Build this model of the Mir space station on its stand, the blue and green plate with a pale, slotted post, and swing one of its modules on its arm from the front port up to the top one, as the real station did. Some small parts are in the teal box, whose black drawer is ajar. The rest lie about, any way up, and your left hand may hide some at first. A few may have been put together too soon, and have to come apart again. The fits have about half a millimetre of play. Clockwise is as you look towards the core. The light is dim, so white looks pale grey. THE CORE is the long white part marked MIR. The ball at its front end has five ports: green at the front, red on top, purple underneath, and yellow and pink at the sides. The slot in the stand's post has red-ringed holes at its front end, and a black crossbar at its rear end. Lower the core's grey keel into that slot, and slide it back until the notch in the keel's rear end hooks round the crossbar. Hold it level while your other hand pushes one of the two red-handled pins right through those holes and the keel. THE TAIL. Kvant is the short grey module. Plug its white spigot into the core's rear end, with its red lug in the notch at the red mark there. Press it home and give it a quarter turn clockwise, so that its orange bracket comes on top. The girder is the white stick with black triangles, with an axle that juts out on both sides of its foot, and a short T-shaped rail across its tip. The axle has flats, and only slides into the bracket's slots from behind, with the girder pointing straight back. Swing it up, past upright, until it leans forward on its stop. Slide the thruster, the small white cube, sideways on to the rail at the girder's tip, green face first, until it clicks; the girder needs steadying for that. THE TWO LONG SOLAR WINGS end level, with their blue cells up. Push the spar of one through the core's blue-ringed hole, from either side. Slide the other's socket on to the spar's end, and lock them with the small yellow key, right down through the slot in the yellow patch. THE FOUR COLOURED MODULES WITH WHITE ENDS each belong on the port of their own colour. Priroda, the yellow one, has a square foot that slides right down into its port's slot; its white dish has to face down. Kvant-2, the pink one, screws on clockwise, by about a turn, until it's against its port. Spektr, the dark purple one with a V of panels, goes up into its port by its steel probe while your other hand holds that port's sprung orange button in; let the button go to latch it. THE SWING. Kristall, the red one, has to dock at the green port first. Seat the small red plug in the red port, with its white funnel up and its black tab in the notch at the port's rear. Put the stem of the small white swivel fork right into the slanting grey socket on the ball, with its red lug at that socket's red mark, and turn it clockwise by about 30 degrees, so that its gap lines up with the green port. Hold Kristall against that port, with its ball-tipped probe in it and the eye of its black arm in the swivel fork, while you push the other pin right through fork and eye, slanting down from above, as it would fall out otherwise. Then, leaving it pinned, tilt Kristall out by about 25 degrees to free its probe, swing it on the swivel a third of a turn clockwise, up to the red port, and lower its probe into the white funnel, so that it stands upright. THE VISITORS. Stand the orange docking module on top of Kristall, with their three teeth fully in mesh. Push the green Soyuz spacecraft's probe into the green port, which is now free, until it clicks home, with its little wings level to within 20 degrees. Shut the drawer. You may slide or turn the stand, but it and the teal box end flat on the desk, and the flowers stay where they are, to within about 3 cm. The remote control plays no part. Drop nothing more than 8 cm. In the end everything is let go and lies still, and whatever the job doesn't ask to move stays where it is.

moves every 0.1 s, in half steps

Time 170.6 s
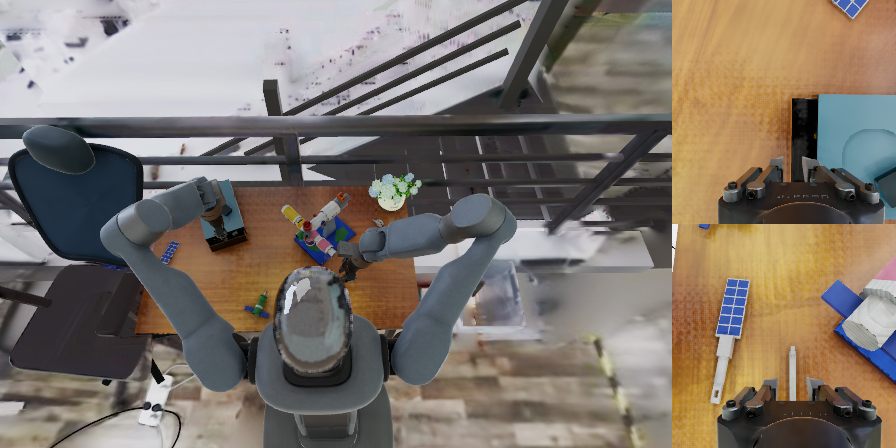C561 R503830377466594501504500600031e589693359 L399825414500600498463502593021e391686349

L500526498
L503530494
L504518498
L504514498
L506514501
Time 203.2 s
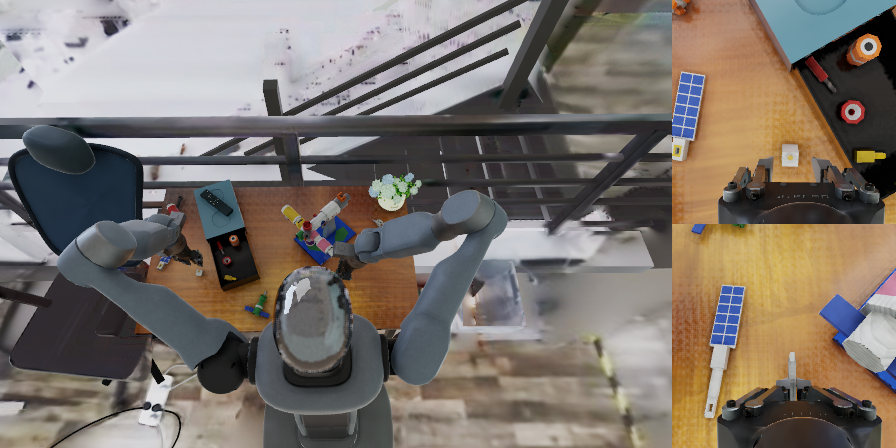C561 R499831378466594502505499600008e584693362 L376825386501600506599500485043e381676329

L496514496
L497516494498500502500
L498514498e530498534
L500512502498500502500e538496539
L496508498
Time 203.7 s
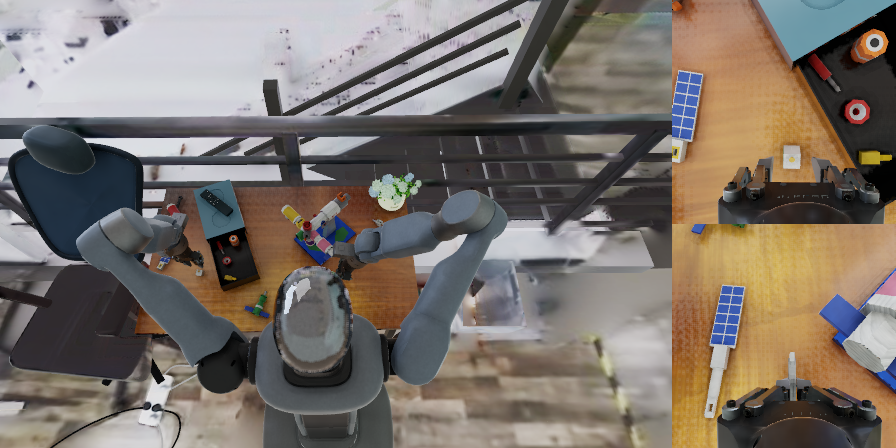C561 R499831378466594502505499600008e584693362 L376828386499600505599501485043e389675337

L498506496
L500502496e509498507
Le509498507
L500504496
L502504496
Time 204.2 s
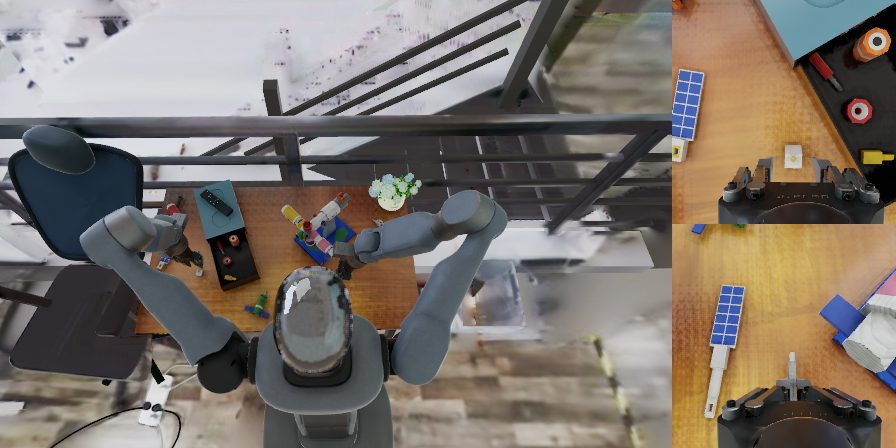C561 R499831378466594502505499600008e584693362 L376828385499600505599502485043e390675338

L502504496
hold
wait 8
L500500500500544502500
L500500500502590502500
L502500498500602502500
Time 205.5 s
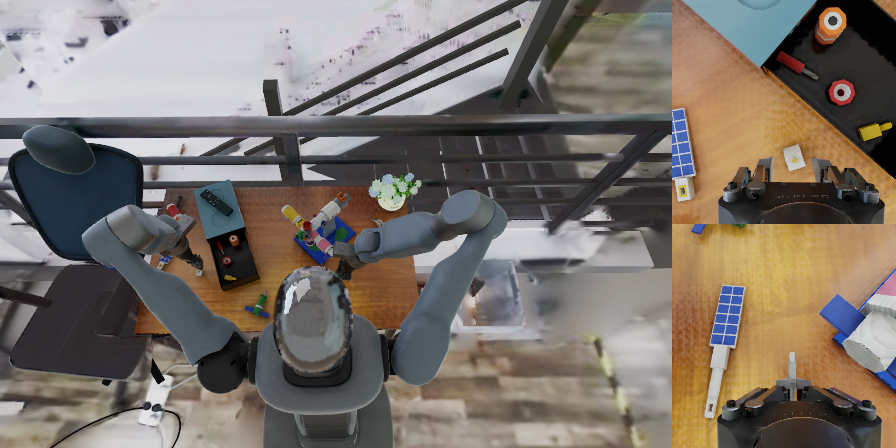C561 R499831378466594502505499600008e584693362 L376829386500600506588503453043e391675339

L498500496500600504500
L498500498500602504500e496502498
L495500495500602504500e489502493
L502498504502600502500
L497496506502602502500
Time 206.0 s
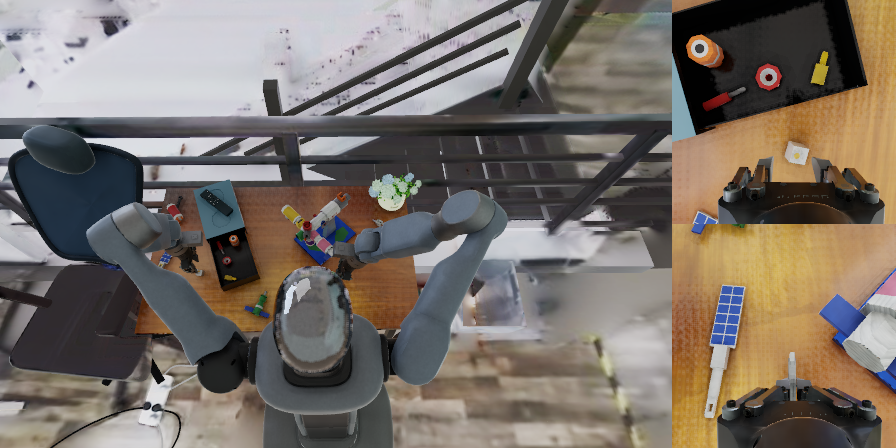C561 R499831378466594502505499600008e584693362 L376829386502600505501505400043e393674341

L496500500500602504500e496502498
L492500499500600504500e483504488
L503498506502600500500
L501496508504600502500
L502498504502600502500
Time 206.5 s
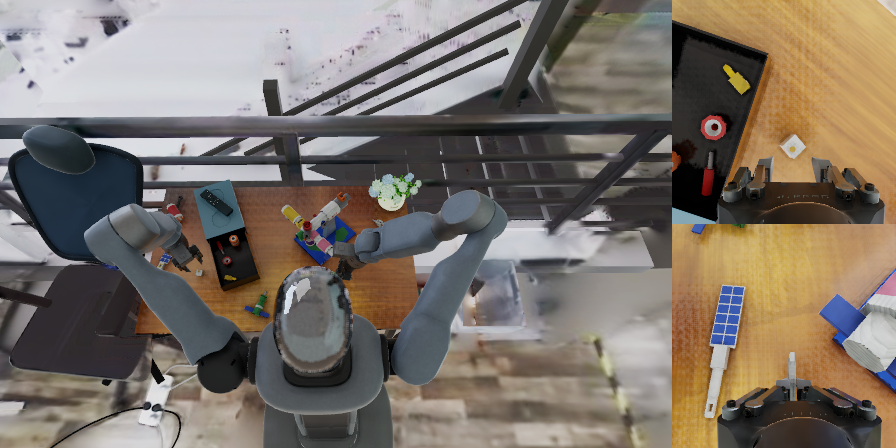C561 R499831378466594502505499600008e584693362 L375829386501600503424503435043e392675340

L506498501500602500500e461510469
L504498504502602500500e461510469
L503498508504604500500
L505498511488564501500
L507500509474522501500
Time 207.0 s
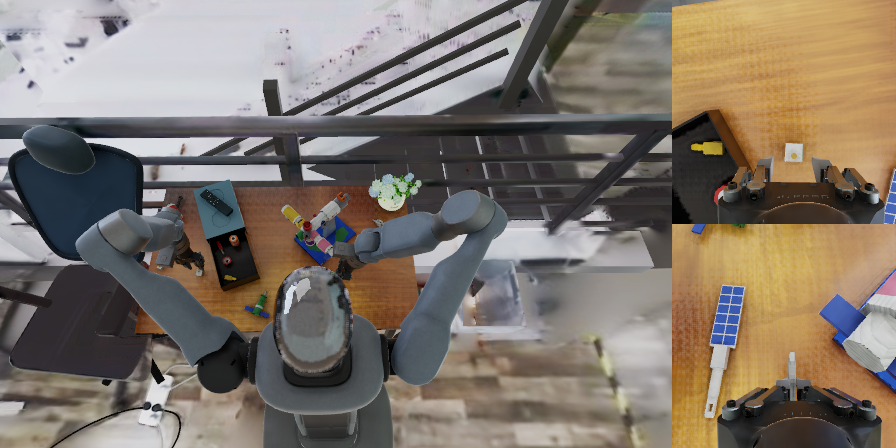C561 R499831378466594502505499600008e584693362 L377829385502600494401503513043e388677339

L497500522471508507500
L492502519469504506500e586534593
L494502517483502504500e567522564
L486500515
L488500499
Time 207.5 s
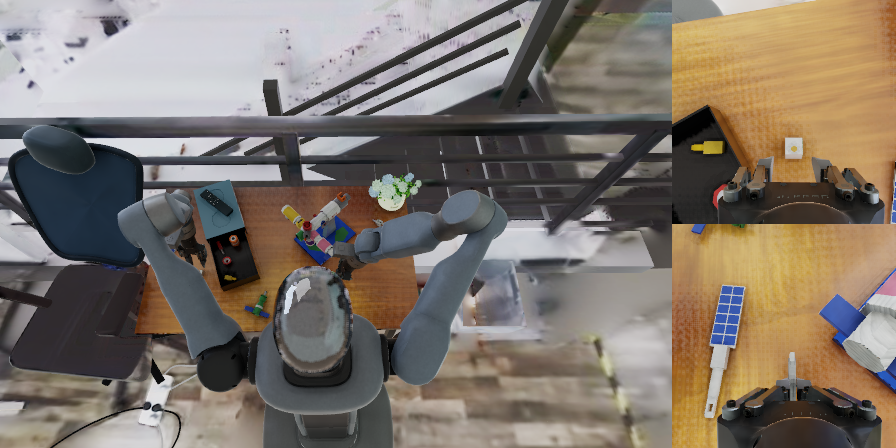C561 R499831378466594502505499600008e584693362 L377830387498597478401502516043e400683353

L494500501
L494500501
L494500501
L494500501
L494500501
L496500502
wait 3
L498514496
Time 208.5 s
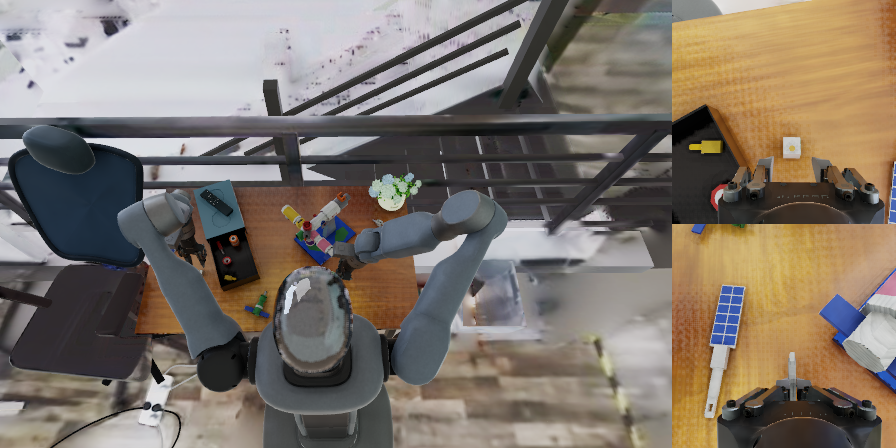C561 R499831378466594502505499600008e584693362 L376830387498598478401501516043e401683353

L499526494
L503530492e531516528
L504524496502502500500e545512531
L500512498
L501510492
